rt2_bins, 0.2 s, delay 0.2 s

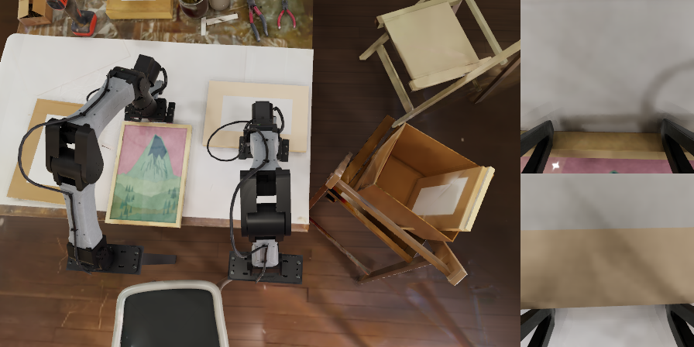R 341 -208 14, 14 -1 -99, -1 -100 1, 98. L 431 141 18, 0 3 -100, 0 -100 -3, 98. Camera 20 -223 1039, 24 2 -97, 6 -100 -1

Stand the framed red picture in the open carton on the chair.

0 121 128 134 129 127 129 0 118 128 133 128 134 128 0
